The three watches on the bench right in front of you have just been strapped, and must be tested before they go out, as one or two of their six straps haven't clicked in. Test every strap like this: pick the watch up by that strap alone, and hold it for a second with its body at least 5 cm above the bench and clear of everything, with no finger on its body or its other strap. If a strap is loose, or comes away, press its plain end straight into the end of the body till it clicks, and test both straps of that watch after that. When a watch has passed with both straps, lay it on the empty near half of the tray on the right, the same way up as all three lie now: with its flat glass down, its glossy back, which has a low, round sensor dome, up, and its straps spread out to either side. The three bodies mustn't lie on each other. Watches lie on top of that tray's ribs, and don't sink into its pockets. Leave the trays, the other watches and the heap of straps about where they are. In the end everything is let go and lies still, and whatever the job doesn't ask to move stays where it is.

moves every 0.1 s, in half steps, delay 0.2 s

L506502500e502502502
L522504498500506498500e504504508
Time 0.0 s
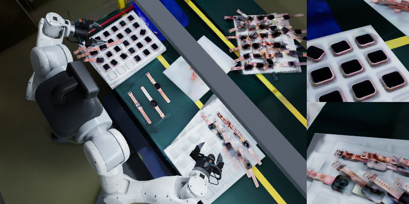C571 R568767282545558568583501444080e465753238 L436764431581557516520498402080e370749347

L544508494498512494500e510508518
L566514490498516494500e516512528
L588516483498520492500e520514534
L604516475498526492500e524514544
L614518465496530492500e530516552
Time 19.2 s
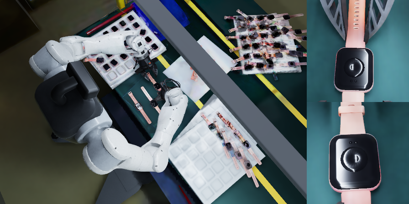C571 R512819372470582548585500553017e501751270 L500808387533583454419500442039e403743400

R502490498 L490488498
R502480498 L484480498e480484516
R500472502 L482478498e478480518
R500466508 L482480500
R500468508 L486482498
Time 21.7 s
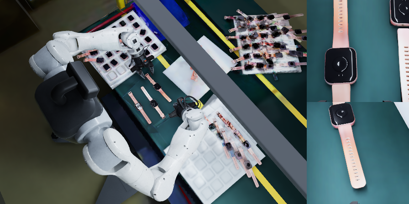C571 R532794342470576557589501545000e505741244 L495801387533583454419500442039e396739403

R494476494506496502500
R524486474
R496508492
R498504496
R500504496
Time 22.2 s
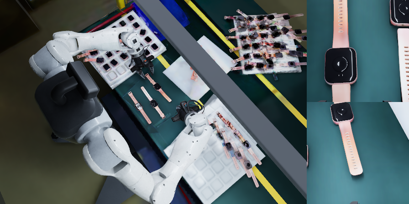C571 R534791339470576558589500546000e506738240 L495801387533583454419500442039e396739403

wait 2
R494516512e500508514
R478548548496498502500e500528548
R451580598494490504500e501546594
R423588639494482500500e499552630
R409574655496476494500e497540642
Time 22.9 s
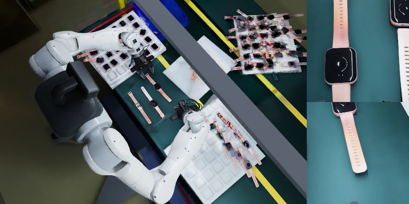C571 R531800343469578554588502547000e505741245 L495801387533583454419500442039e396739403

R413548641498474490500e495524628
R443520598500482492500e497510590
R476498550502492496500e498502542
R498494516
R502496504
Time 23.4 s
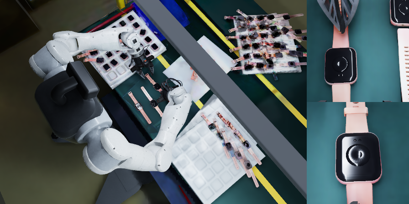C571 R513816371465583544579500562000e504749271 L495801387533583454419500442039e396739403

R500498504
R500498504
R500498504
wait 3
R500500500500500500540
R500500500500500500540
R500500500500500500529
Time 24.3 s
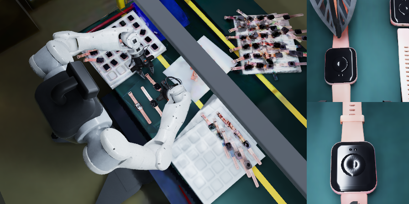C571 R513815372465583544579500562005e504749272 L495801387533583454419500442039e396739403

R500500500500500500510
hold
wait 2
R500502498500502500500
R500506498500504500500
R498510498500506500500
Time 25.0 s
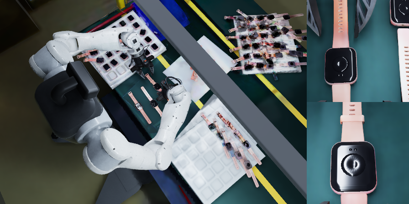C571 R513816372466583544579500562039e504749272 L495801387533583454419500442039e396739403

R498510496
R496508498
R500508500
R500510500
R500512500
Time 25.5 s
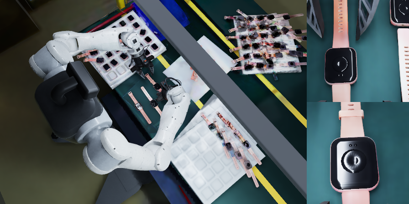C571 R513817371467583545580500560039e503749272 L495801387533583454419500442039e396739403

R498510500
R498506498
R498504498
hold
hold
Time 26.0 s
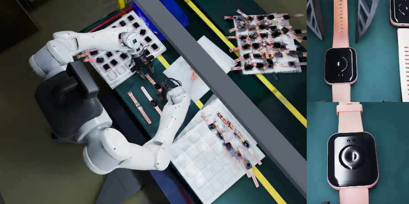C571 R513819371467583545580500559039e503750272 L495801387533583454419500442039e396739403

hold
R498502500500500500461
R498500500500500500461
R500500500500500500475
R500500500500500500483
R500500500500500500483
R500500500500500500483
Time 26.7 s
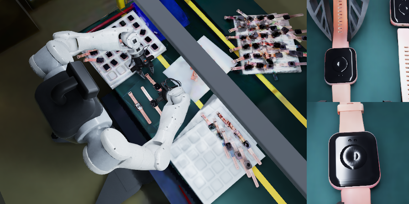C571 R513819371467583545580500559017e503750272 L495801387533583454419500442039e396739403

R500488500
R500476500
R500470500
R504468500
R504478502
R506488502
R504494500
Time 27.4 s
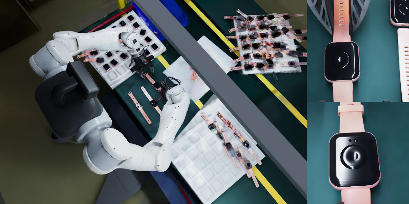C571 R512814371467583545580500560017e504749270 L495801387533583454419500442039e396739403

R504494502
R502496502
R502496502
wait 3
R514494482500504504490e502498484
R546476436502510508490e508490442
R583454377504516510490e511476390
R605434335506518506490e513456360
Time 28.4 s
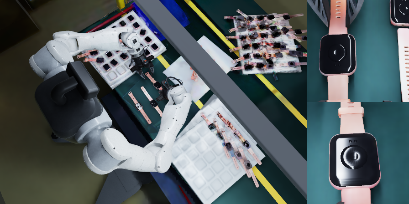C571 R514811369465581547581501558017e505748267 L495801387533583454419500442039e396739403

R599418327504514500490e509438356
R573420350500506494490e505434380
R541446400498500494490e503450424
R514484452e502476468
R500502486
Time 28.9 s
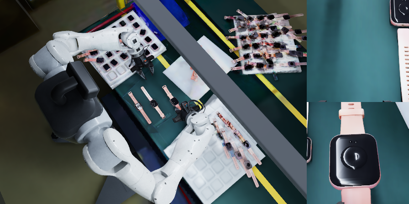C571 R535791336468577556587500550017e507737240 L495801387533583454419500442039e396739403

R496504498
R498502498
R498504498
R498504498
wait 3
L502536448e500522476
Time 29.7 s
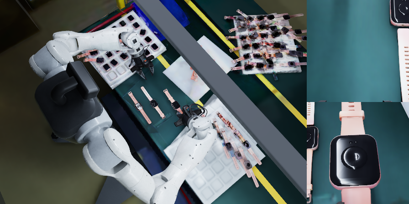C571 R536790332468578555587500550017e507735236 L495801387533583454419500442039e396740402

L501588348e500560430
L497592308e499566414
L491544382494504502500e500536450
L496508472
hold
hold
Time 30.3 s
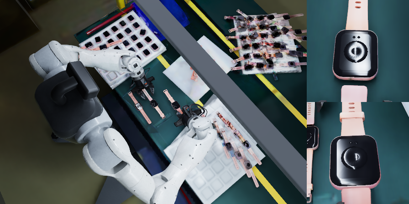C571 R536790332468578555587500550017e507735236 L495815361533583454419500442039e396748391

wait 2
R506504494e502498500
R520514478498502502490e504494496
R540526454496502504490e508488494
R558536430496504506490e512480490
R573540410498508506490e514476488
R583538389498510504490e514472484
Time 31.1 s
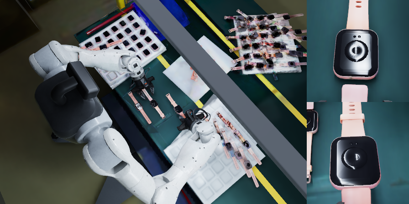C571 R541794326467577554587502550017e508733235 L495815361533583454419500442039e396748391

R587532373498512502490e514470484
R585524365498514498490e512468484
R579514363498516496490e512470484
R569506368500514496490e510472486
R557500386500514494490e508476490
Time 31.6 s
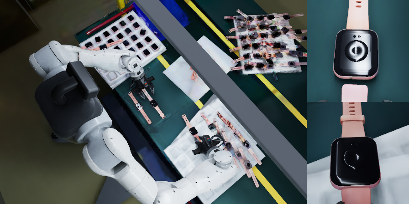C571 R563803293471577557591503541017e511726232 L495815361533583454419500442039e396748391

R543494412498512494490e506480490
R526494446500506496490e504488494
R510496478e502494498
R502496498
R502496502
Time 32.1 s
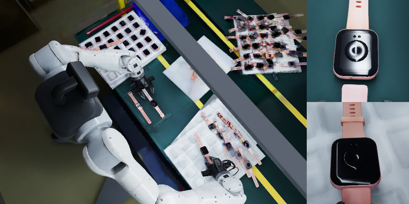C571 R571803274478578559594500534017e513722230 L495815361533583454419500442039e396748391

hold
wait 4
R500508502498500500490
R500514502
R500516502496500498490
R500514502
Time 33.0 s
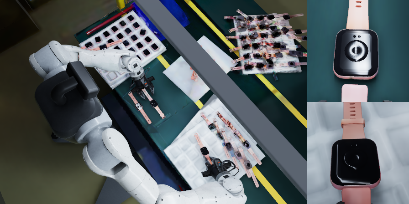C571 R571804274478578558594500534017e513722230 L495815361533583454419500442039e396748391

R498514500496500498490
R498514498
R498510500
R500510500e508490500
R500510500498500500490e508488500
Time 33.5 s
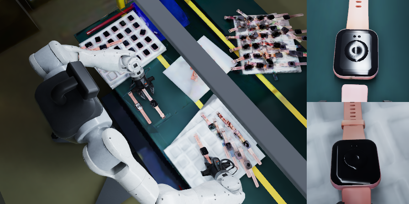C571 R571807274480580556594500534017e513722231 L495815361533583454419500442039e396748391

R508504496
R508504498496502496490
R502510500
R498510496
R500512496498500500490
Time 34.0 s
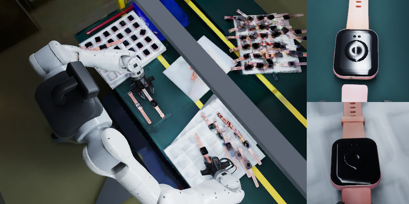C571 R572809274480581555594500534017e514721231 L495815361533583454419500442039e396748391

R500512500
R500510502498500498490
R500508500
R498504498
hold
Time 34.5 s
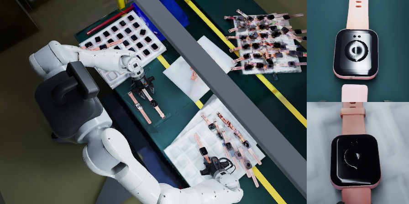C571 R572812274481582554594500534017e514722232 L495815361533583454419500442039e396748391

hold
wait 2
R500502498498500500523
R500502498498500500523
R500500500500500500518
hold
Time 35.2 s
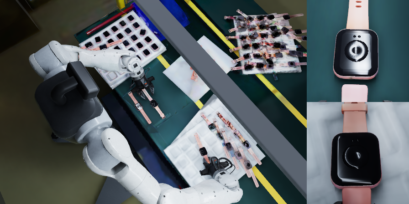C571 R571812274481583553594500534028e514722232 L495815361533583454419500442039e396748391

hold
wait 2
R502488500
R500476500
R500470500
R500470496
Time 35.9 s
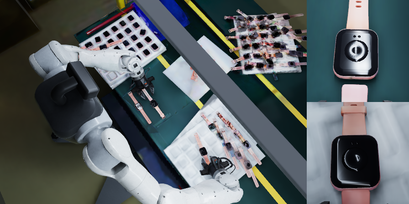C571 R571811274481582553594500534038e514722231 L495815361533583454419500442039e396748391

R500480496
R500480494
R500476494
R502472492
R502472492
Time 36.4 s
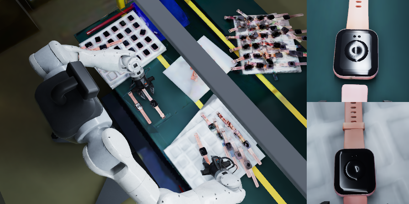C571 R572804274481582553594500534038e513718227 L495815361533583454419500442039e396748391

R502472490
R502474492
R502486494e504482494
R500496498e504488498
R504496500
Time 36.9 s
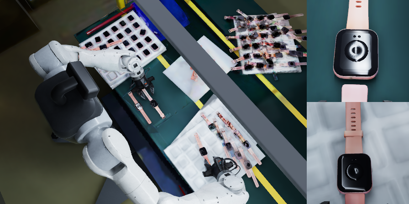C571 R572798272481582553594500534038e513714225 L495815361533583454419500442039e396748391

R504496500
hold
hold
R496502508e500502502
R482506526500496504500e498508502
R460512550498490506500e496514504
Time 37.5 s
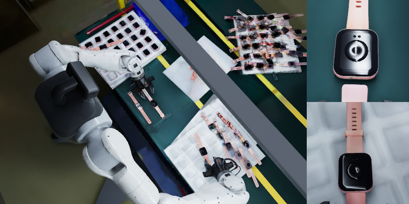C571 R572798272481582553594500534038e513713225 L495815361533583454419500442039e396748391

R439516578498488508500e492520502
R421516595500486508500e488526502
R407514601500482508500e484530502
R397508603500482506500e482532502
R395496603502484502500e478534500
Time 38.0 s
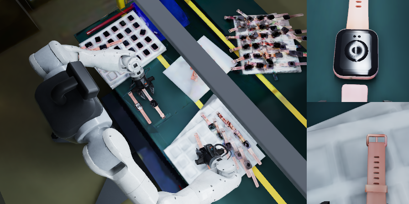C571 R560800288473582550591505542038e511717225 L495815361533583454419500442039e396748391

R393488595502486500500e474532498
R397482585502488500500e474532498
R404476573502490498500e474530498
R418470561504494494500e474524496
R432472548506496494500e476520496
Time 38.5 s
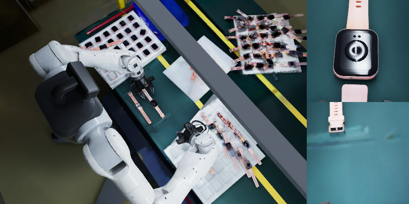C571 R534795313468583546585504552038e506724225 L495815361533583454419500442039e396748391

R448480532e482516498
R468488518e490510500
R486494508e496504500
R496500502
hold
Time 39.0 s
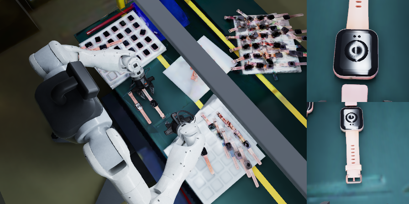C571 R524791321469583548584500554038e502728225 L495815361533583454419500442039e396748391

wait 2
R494518510e496514508
R478560540500504502500e490544532
R453598580e482576562
R427608610e479588584
R417588619504496500500e479578590
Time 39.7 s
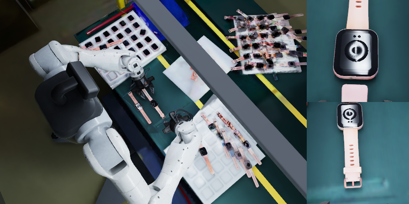C571 R521800325470583547585501552038e501733228 L495815361533583454419500442039e396748391

R437550592504494500500e484552568
R472514548e494522534
R498500516
hold
hold
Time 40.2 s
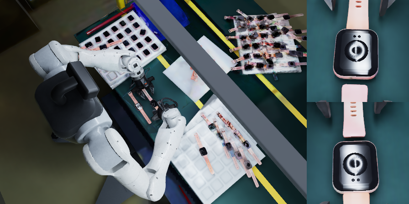C571 R507815344469583547584501554038e497746243 L495815361533583454419500442039e396748391

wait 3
R498504500 L502504500
R498506498500502500500 L502506498
R498508498 L502508498
R498508496500504500500 L504506498
R498506498 L502506498
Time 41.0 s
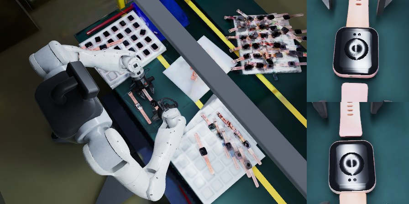C571 R508816344470583547584500554038e497746243 L495816361533583454419500442039e396748391

R496506498 L504506498
R498506500 L502508498
R500508498 L502508498
R500510498 L502508500
R498510498 L502508498
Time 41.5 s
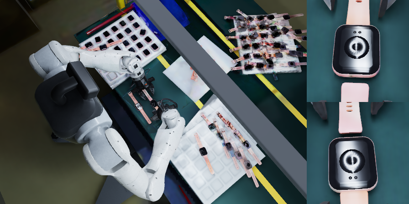C571 R508817344471583548585500552038e496747243 L495817361533583454419500442039e397749390

R498508498 L502508498
R498506498 L502506498
R498504498 L502504498
hold
hold
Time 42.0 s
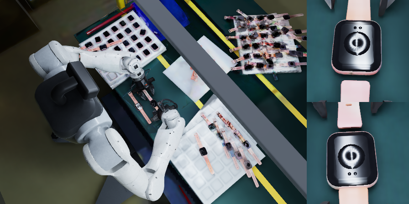C571 R508819344471583548585500552038e496747243 L495819361533583454419500442039e397749390

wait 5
R498500500500500500461 L500500500500498500461
R498500500500500500461 L498500500500498500461
R502500500500500500475 L496500500498500500475
R502500500500500500483 L498500500500500500483
R502500500500500500483 L498500500500500500483
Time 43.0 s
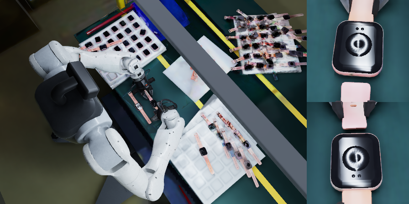C571 R507819344470582548585500552017e496747243 L496819361533583455419500441018e397749390

R502500500500500500484 L498500500500500500483
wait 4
L502500496
L506500494
L506500492
L508500490
L508500488
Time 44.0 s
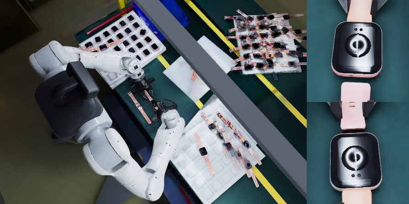C571 R507819344470582548585500552017e496747243 L496819361533583455419500441018e397749389

L508500488
L506500486
L506500486
L506500490
L504500490
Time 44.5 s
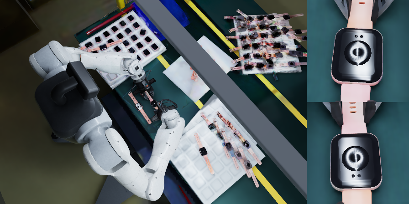C571 R507819344470582548585500552017e496747243 L497819360533583455419500441018e398750389

L504500490
L502500492
L500500496
L498500498
L496500500
L496500502
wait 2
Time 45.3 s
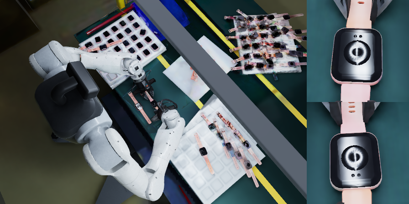C571 R507819344470582548585500552017e496747243 L497819360533583454419500441018e398750389

hold
hold
R500500500500500500524
R500500500500500500524
R498500498500500500518
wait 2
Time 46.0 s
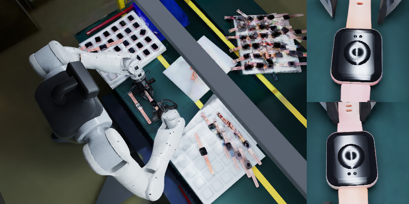C571 R508819344471582548585500552037e496747243 L496819360533582454419500441018e398750389

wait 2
R500488500
R500476500
R502468504
R504474502
R506474500 L500490500
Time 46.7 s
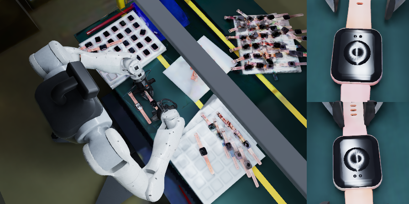C571 R507817343470583548585500552039e496746242 L496819360533582454419500441018e398750389

R508470496 L500480500
R510468494 L502472498
R508468494 L502470498
R508468494 L504470498
R508468494 L504470500
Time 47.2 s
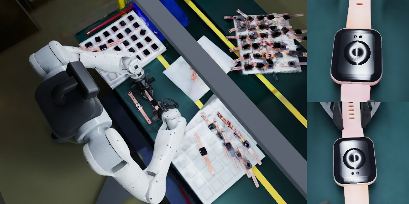C571 R508810342470583548585500552039e497744240 L496816360533583455419500441018e397749390

R508472494 L504472500
R508472494 L504472500
R508470494 L504472498
R508470494 L504470498
R508470494 L502470498
